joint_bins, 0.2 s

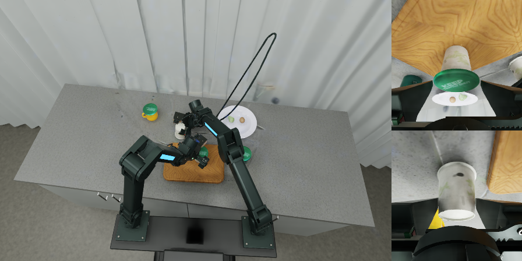R joints 27 158 132 -37 -28 -48, 494 101 67, 8 60 -79, -99 15 2, 58. L joints -37 109 47 10 1 4, 333 3 103, 44 -36 -82, 64 77 0, 85. Camera -150 -9 1169, 50 3 -87, 5 -100 0

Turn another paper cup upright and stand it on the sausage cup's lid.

121 117 107 140 111 151 166 128 119 121 126 128 128 255
